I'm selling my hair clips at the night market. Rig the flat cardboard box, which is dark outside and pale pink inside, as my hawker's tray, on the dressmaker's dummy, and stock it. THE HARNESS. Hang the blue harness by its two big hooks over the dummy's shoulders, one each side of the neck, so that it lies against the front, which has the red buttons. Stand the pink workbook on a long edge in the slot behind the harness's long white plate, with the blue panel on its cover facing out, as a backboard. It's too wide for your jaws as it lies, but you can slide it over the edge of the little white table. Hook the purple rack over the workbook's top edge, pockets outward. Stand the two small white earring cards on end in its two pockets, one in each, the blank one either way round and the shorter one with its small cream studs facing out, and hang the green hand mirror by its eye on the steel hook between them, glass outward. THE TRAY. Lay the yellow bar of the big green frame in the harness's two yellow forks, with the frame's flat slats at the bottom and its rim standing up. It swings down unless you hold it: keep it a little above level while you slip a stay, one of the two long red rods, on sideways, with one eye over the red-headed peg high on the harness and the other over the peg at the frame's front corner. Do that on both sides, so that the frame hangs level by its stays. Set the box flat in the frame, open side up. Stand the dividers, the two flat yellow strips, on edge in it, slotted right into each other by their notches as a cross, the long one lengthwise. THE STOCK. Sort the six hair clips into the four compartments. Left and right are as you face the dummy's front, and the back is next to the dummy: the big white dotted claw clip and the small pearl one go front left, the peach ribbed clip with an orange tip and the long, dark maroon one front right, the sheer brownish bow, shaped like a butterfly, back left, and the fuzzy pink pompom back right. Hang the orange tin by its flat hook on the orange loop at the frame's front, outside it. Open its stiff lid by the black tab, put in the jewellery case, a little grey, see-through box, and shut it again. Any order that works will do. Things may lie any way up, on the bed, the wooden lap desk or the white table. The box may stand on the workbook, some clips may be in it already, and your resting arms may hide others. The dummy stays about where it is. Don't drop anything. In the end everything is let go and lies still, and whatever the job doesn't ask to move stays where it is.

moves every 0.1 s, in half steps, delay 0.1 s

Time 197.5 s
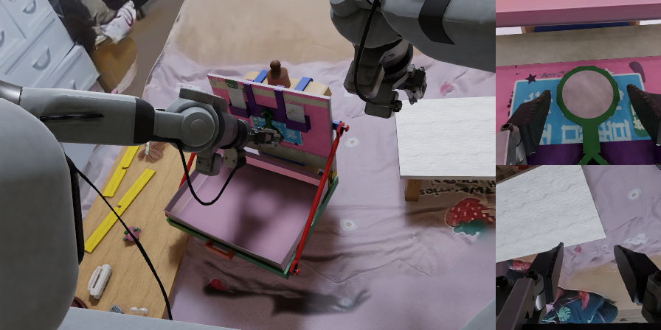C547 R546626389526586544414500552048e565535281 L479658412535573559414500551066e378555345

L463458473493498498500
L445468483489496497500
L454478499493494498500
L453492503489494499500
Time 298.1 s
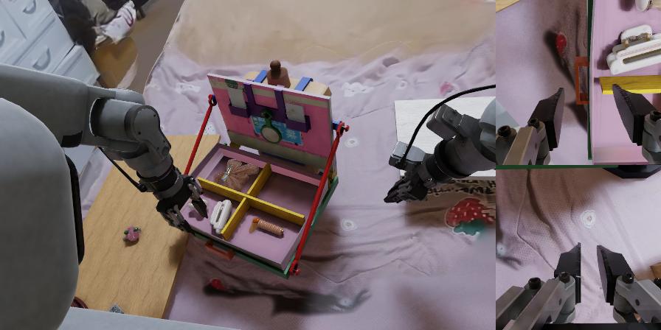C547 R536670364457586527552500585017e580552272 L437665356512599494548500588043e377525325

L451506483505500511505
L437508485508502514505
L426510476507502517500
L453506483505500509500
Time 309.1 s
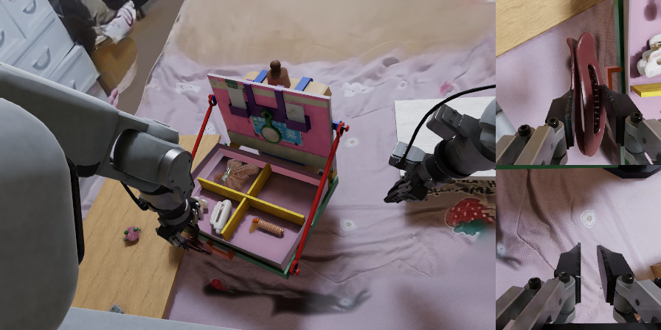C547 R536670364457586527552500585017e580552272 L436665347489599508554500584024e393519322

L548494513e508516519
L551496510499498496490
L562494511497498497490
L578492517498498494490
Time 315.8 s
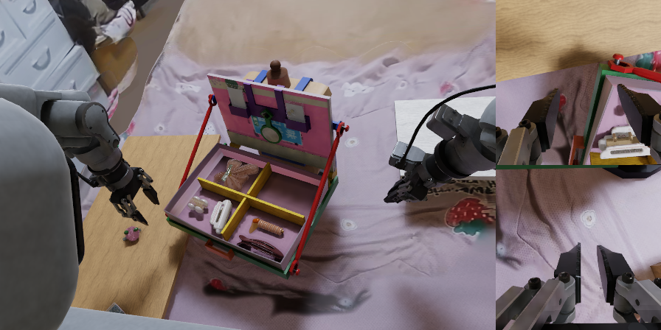C547 R536670364457586527552500585017e580552272 L407667371510600499530498595051e358531319

L428518524497490497500
L455510516499494498500
L456516515499494498500
L447524518499494496500
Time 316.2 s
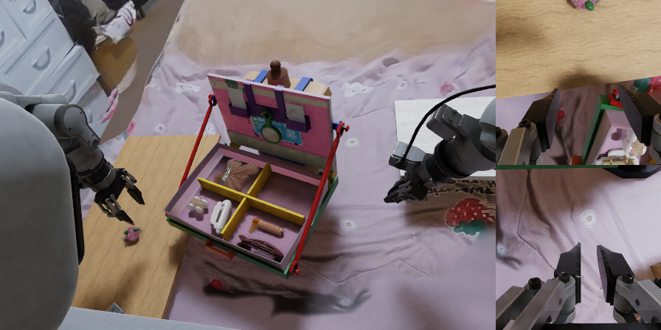C547 R536670364457586527552500585017e580552272 L397670374512599498526498597051e353534318

L431532520497492497500
L454520514497494497500
L462526513
L464534513499496498500
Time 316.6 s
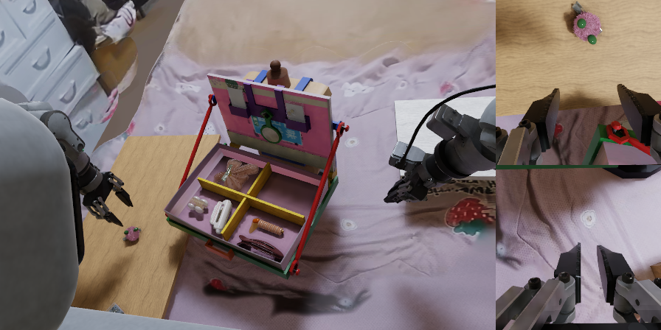C547 R536670364457586527552500585017e580552272 L387674377514599498523499597051e349539319

L463538509499494498500
L469530509
L481520506
L485518505499498498500
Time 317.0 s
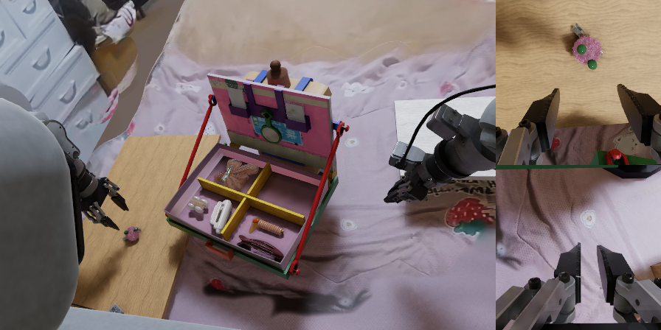C547 R536670364457586527552500585017e580552272 L381681379515599498520499598051e347543320

L487516504
L487516504
L491514505
L491512505499498498500
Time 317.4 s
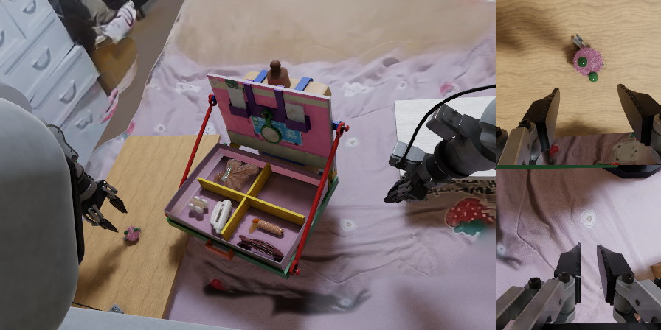C547 R536670364457586527552500585017e580552272 L378684380516599498519499598051e346545321

L491512505
L493510504
L497508503
L499504502
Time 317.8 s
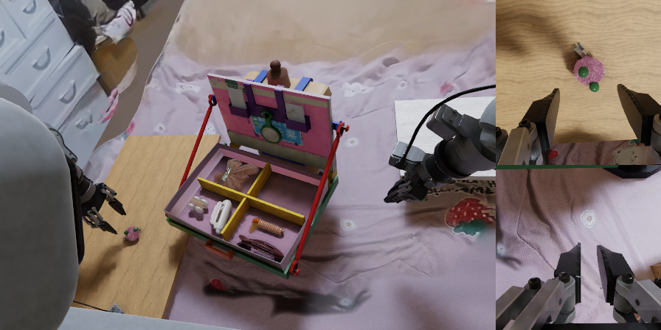C547 R536670364457586527552500585017e580552272 L376687380517599498518499598051e346547322

hold
hold
L501498504
hold
hold
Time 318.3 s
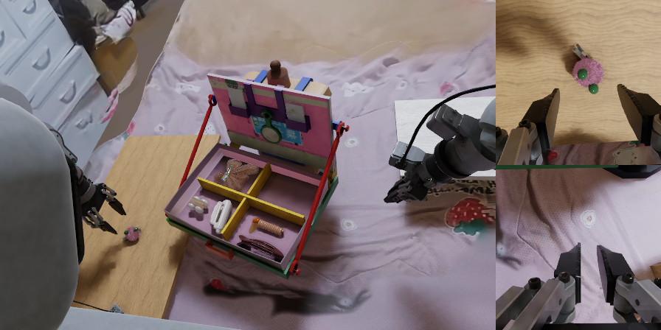C547 R536670364457586527552500585017e580552272 L376687381517599498518499598051e346547323

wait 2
L502522499
L502546501
L503552497499500502500
L504544499
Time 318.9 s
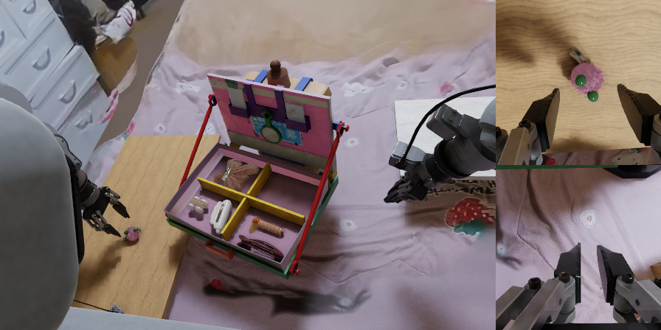C547 R536670364457586527552500585017e580552272 L377692381517599498518499598051e346550325

L506538500
L506538498
L504522499500500500460
L502506499500500500460
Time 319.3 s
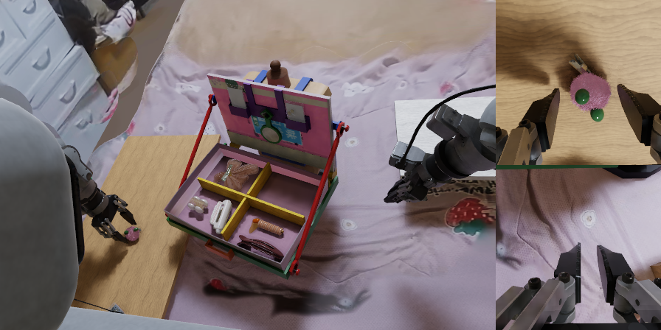C547 R536670364457586527552500585017e580552272 L378700380516599497519499598045e348554329

L501498504500500500461
L501498504500500500474
L501500502500500500475
L502500499500500500475
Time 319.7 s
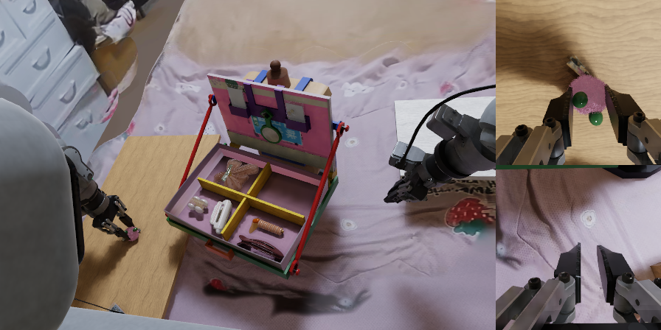C547 R536670364457586527552500585017e580552272 L378700381516599497519499598026e348554329

L502476499
L502452499
L501442502
L500446500
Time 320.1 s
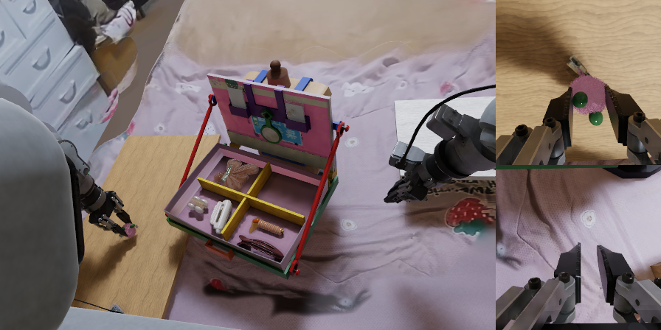C547 R536670364457586527552500585017e580552272 L378694381516599497519499598026e348551327

L499468498
L501490498
L500502494
L498502494
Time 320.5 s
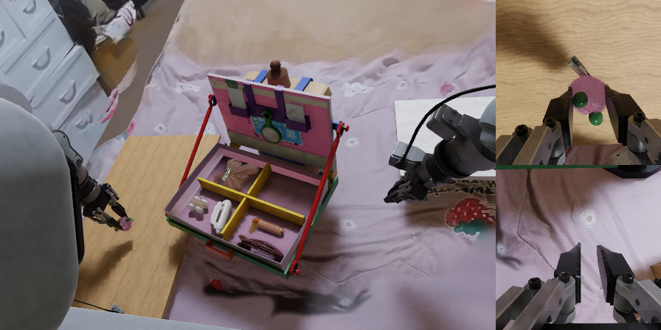C547 R536670364457586527552500585017e580552272 L378689381516599498519499598026e347548324

L499502496
L499502496
L499502496
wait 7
L511474509500502500490
L523450520500506500490
L545424539502510501490
